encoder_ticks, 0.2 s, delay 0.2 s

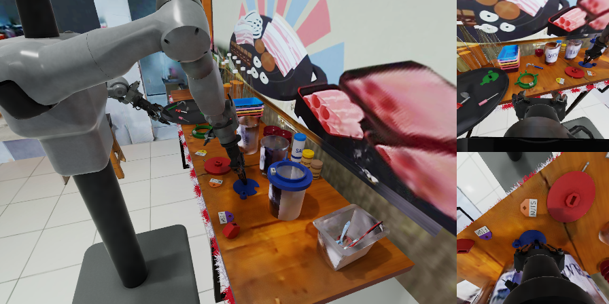R joints 46 74 -113 93 10 -16 -46, 529 -122 19, 28 -17 -94, 51 86 0, 15. L joints 116 -68 -72 -135 -24 34 31, 295 341 114, 77 -20 -60, -25 -97 0, 89. Camera 266 -771 590, 25 81 -53, 96 -29 -1
2571,2892,759,3107,2159,1871,1520,15,3373,1271,1229,510,1775,2437,2401,89

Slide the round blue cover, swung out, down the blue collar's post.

2653,2870,778,3145,2181,1901,1473,0,3373,1271,1229,510,1775,2437,2401,89
